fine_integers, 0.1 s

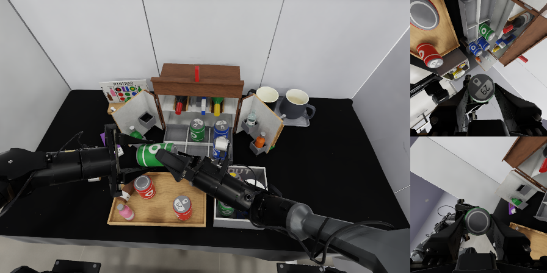R 246 35 241, 46 88 11, 49 -15 -86, 50. L 246 82 238, 41 -82 -41, 77 7 63, 50. Camera 21 -49 638, 57 1 -82, 2 -100 0
24635,3514,24094,-15164,-336,-8172,4981,24607,8200,23805,16070,11889,-2213,4996

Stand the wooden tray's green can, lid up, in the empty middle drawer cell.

24616,3525,24089,-15162,-358,-8160,4601,24583,8211,23798,16058,11887,-2208,4578
